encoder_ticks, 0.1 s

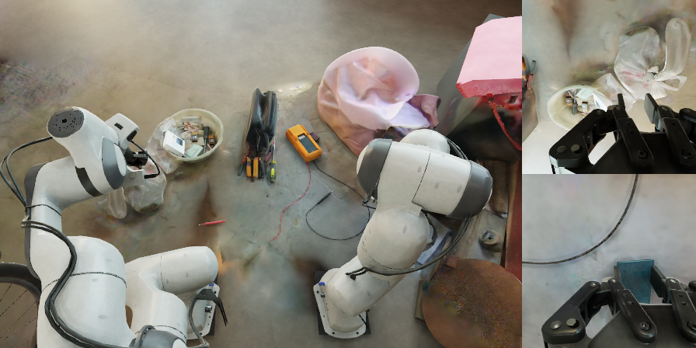R joints -144 -11 117 -165 45 165 74, 255 -469 12, 1 0 -100, 56 -83 0, 42. L joints 13 -53 13 -157 7 120 10, 315 407 335, 26 4 -97, -14 99 0, 31. Camera -120 32 1117, 46 -1 -89, -1 -100 1
405,1923,3378,172,2561,3927,2885,42,2193,1446,2192,258,2123,3412,2162,31

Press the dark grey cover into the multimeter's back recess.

620,1919,3161,160,2481,3891,2943,2,2193,1447,2192,258,2123,3412,2160,31
